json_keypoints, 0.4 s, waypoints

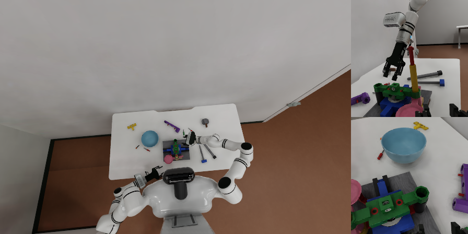R 353 -76 113, 22 55 -81, 94 -33 3, 47. L 134 120 158, 40 -86 -31, -92 -39 -11, 37. Camera 74 11 1396, 36 -2 -93, -10 -100 -1
{"right": {"points": [326.6, -141.1, 209.6, 321.4, -64.6, 111.4, 384.4, -86.5, 113.7]}, "left": {"points": [86.2, 223.2, 195.3, 107.9, 108.6, 155.2, 160.4, 130.7, 161.3]}}

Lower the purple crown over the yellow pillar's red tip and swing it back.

{"right": {"points": [360.2, -186.7, 150.7, 379.5, -96.0, 65.6, 441.0, -140.9, 65.7]}, "left": {"points": [86.3, 223.2, 195.6, 107.4, 108.3, 155.4, 161.0, 130.8, 161.6]}}
